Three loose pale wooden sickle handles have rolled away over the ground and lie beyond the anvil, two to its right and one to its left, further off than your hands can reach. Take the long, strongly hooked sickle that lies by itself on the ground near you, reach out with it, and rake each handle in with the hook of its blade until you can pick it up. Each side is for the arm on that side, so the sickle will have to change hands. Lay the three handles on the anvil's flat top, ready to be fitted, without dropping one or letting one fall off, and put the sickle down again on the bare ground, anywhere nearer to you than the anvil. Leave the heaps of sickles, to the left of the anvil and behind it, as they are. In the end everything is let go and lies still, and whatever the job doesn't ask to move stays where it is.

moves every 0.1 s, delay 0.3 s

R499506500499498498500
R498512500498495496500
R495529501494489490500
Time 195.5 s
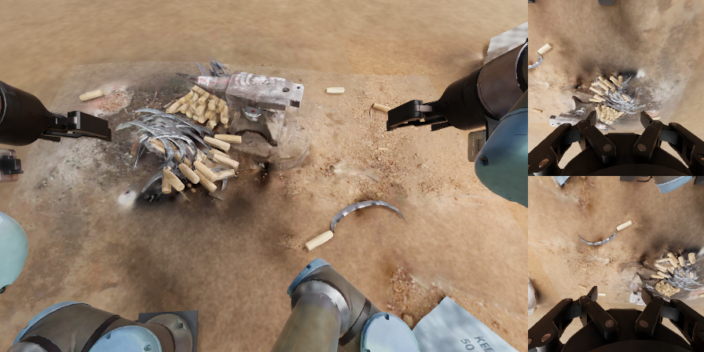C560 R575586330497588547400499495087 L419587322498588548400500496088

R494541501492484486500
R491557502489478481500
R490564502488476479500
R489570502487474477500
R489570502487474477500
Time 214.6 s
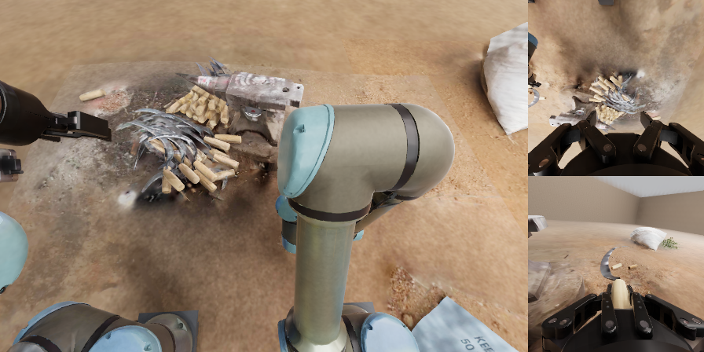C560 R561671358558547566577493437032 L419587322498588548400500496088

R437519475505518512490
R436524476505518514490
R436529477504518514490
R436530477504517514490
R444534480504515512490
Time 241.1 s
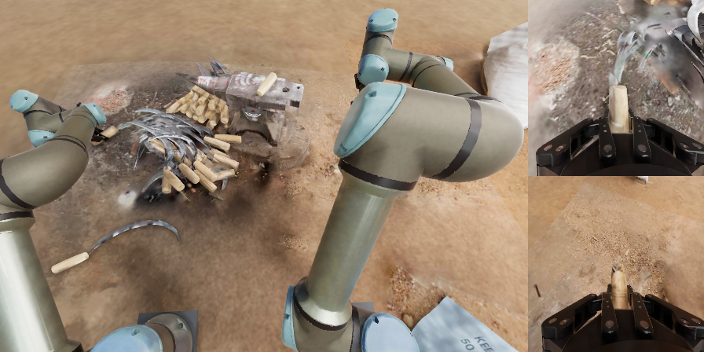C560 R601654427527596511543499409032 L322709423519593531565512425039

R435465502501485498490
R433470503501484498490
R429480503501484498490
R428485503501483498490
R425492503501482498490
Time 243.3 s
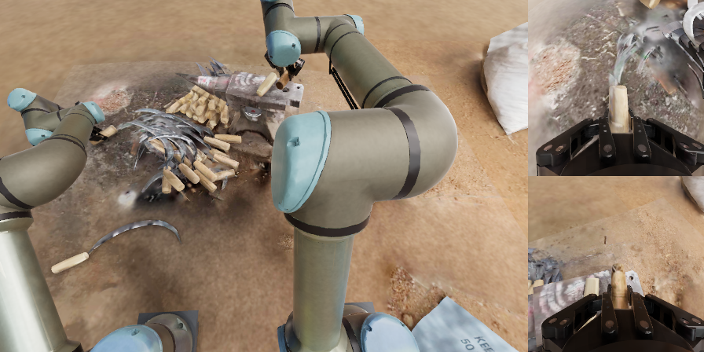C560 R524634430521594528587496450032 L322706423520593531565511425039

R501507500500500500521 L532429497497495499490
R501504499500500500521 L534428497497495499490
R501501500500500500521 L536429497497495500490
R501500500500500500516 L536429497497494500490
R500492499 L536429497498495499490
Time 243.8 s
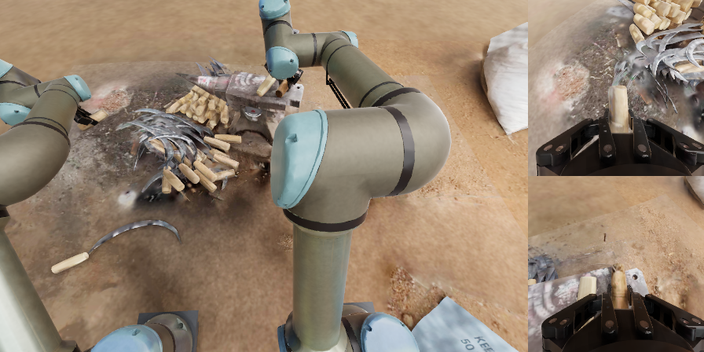C560 R524642431521594528587496451034 L330677420519594529569509428039

R500486498 L536429497498495499490
R500469495 L538433498498495499490
R501456492 L541437500497495500490
R517458486500500500534 L545447501497495500490
R533469481500500500534 L549454502498496500490
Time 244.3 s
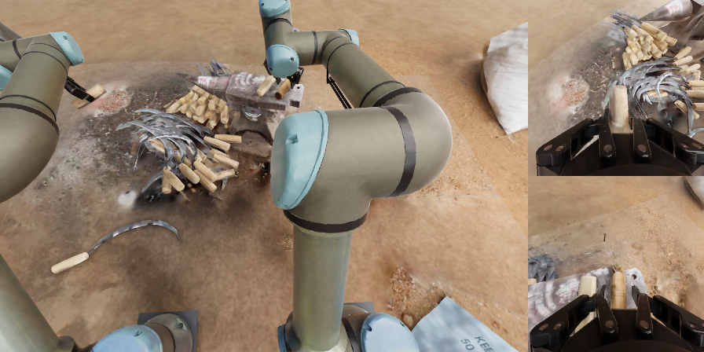C560 R524639430521594528587496451053 L346645419518595527574505433039

R552482476500500501533 L555465504498496499490
R559488474501500501521 L558472505498496499490
R565491473501500500509 L564483507498497499490
R564491473 L567490508499497500490
R564490473 L573500510499498500490
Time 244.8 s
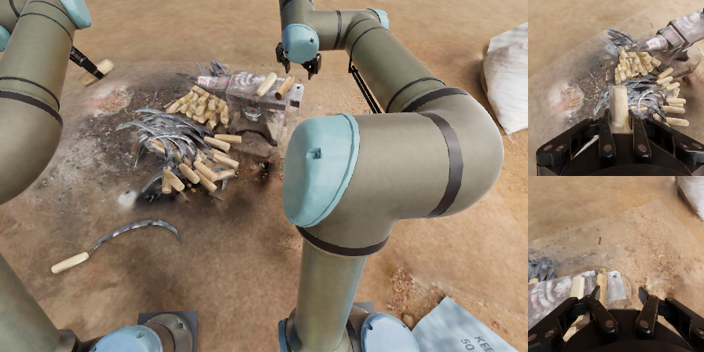C560 R537626422520594528587496451083 L369624420517596524579502439039

R564491473 L575504511499497500490
R557492476 L577508512
R549493479 L577508512499497500490
R533494486 L577509512
R523496490 L577509512498497499490
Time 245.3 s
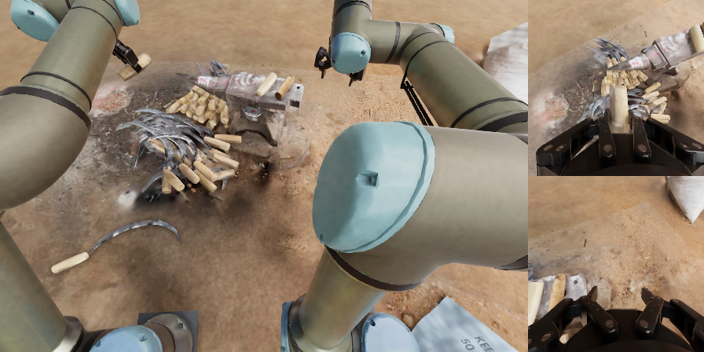C560 R566622410521594528587496451087 L401622424516596523582500442039

R509498495 L577509512
R504499498 L576511512498497499490
L577511512
L577511513499497500490
L578511513
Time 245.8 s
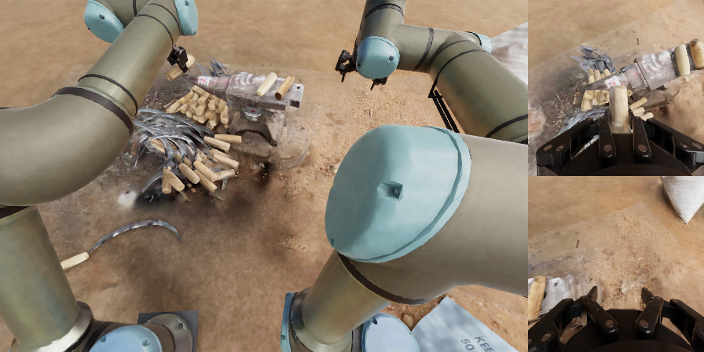C560 R578621405520594528587496451087 L436626430516596521584498445039

L577511512499497500490
L569510511
L562509510498498500490
L543507507
L529506504
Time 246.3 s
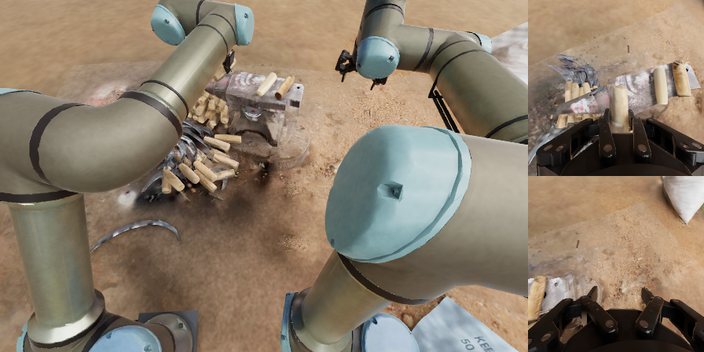C560 R578621405520594529587496451087 L471630435515597521586497449039

L512503502
L505502501
hold
hold
hold
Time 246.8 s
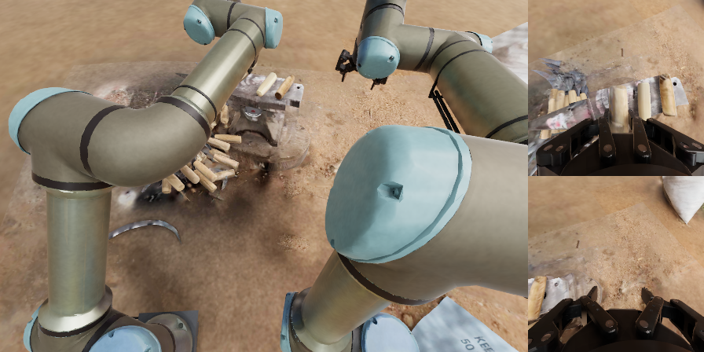C560 R578621405520594529587496451087 L487632438515597520586497450039

hold
L501508501
L501515501
L502526501500499500490
L502531501
L502526501
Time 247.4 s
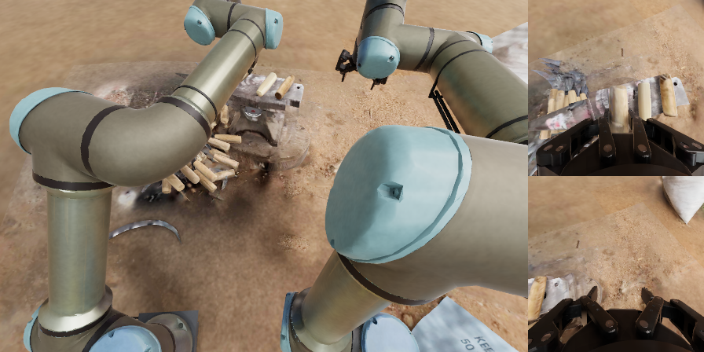C560 R578621405520594529587496451087 L487634438515597520586497450039

L501517500
L501507500499500500521
L501504500499500500521
L501501500500500500521
L500501499500500500514
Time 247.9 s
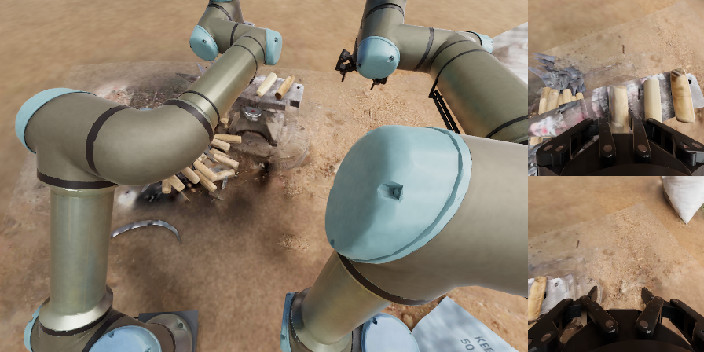C560 R578621405520594529587496451087 L488644439515597520587497451039

L500500499
L501497500
L501498500
hold
hold
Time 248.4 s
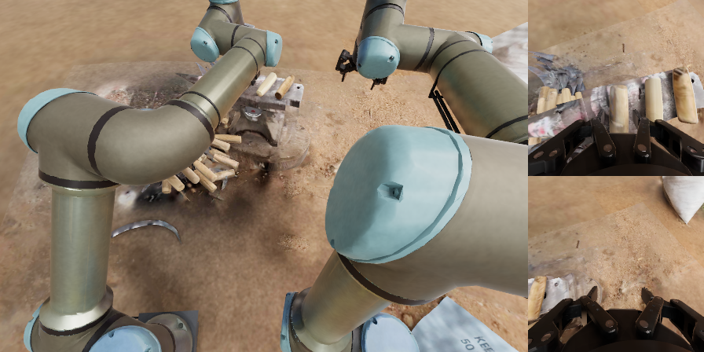C560 R578621405520594529587496451087 L488645438515597519587497451060

hold
L500492499
L499486499
L497469496
L495457494
L489451482501500500528
L483454473501500500528
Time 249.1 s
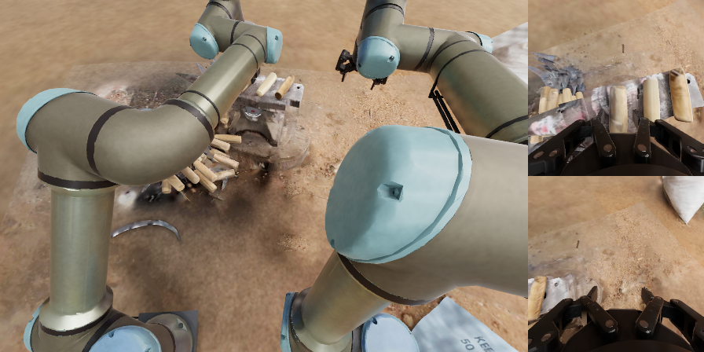C560 R578621405520594529587496451087 L488642438515597519587496451060

L478461463500500500527
L476465462500500500514
L482477470
L487483480
L494493492
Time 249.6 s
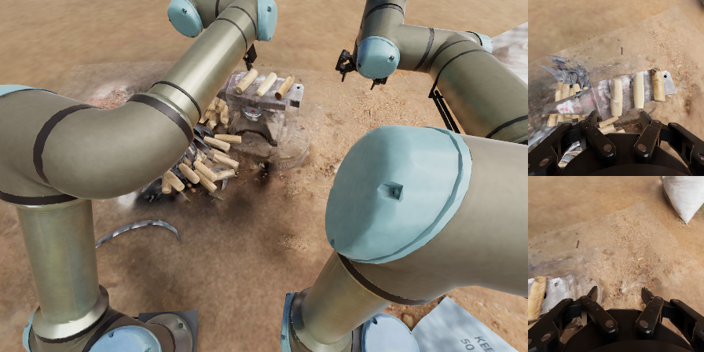C560 R578621405520594529587496451087 L482622428515597519587497451087

L497496496
hold
hold
hold
hold
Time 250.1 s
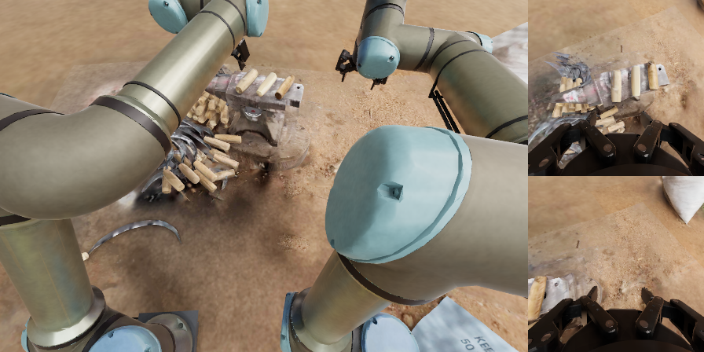C560 R578621405520594529587496451087 L477617421515597519587497451088

hold
hold
hold
hold
hold
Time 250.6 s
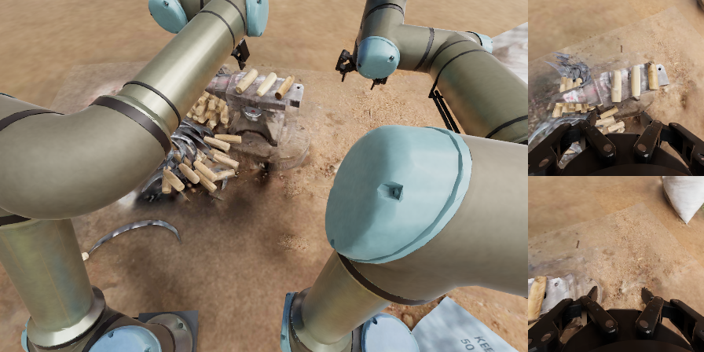C560 R578621405520594529587496451087 L477617421515597519587497451088

hold
hold
hold
hold
hold
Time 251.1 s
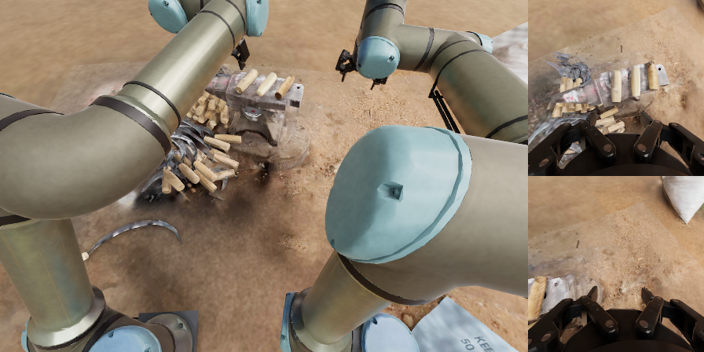C560 R578621405520594529587496451087 L477617421515597519587497450088

done
